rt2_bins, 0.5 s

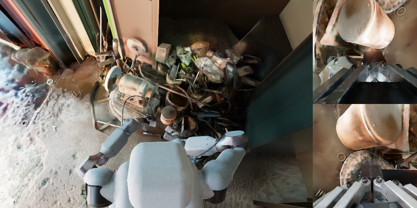R 418 -161 130, 70 -8 -71, 59 -50 63, 0. L 479 -20 145, 41 -61 -68, -77 16 -61, 0. Camera 10 18 1503, 39 -3 -92, -3 -100 2

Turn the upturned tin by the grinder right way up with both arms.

0 128 128 128 128 128 128 255 138 121 120 128 128 128 255
